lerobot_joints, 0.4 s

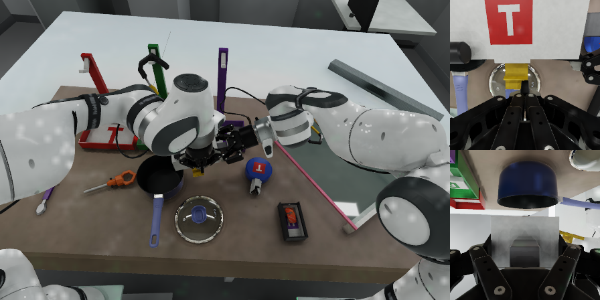R joints 16 16 7 -118 78 113 50, 472 29 175, -22 90 -37, -97 -24 0, 73. L joints -49 -7 2 -124 0 120 -56, 383 53 196, 0 -4 -100, 23 -97 4, 0. Camera 5 0 851, 57 -2 -82, 4 -100 5
{"right_j1.pos": 15.8, "right_j2.pos": 15.5, "right_j3.pos": 7.1, "right_j4.pos": -117.6, "right_j5.pos": 78.4, "right_j6.pos": 112.7, "right_j7.pos": 50.0, "right_grip.pos": 84, "left_j1.pos": -48.7, "left_j2.pos": -6.9, "left_j3.pos": 2.4, "left_j4.pos": -123.9, "left_j5.pos": 0.1, "left_j6.pos": 119.8, "left_j7.pos": -56.4, "left_grip.pos": 0}

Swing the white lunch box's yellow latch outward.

{"right_j1.pos": 15.9, "right_j2.pos": 15.5, "right_j3.pos": 7.1, "right_j4.pos": -117.6, "right_j5.pos": 78.4, "right_j6.pos": 112.7, "right_j7.pos": 50.0, "right_grip.pos": 38, "left_j1.pos": -48.6, "left_j2.pos": -7.9, "left_j3.pos": 2.3, "left_j4.pos": -125.1, "left_j5.pos": 0.4, "left_j6.pos": 120.1, "left_j7.pos": -57.0, "left_grip.pos": 0}
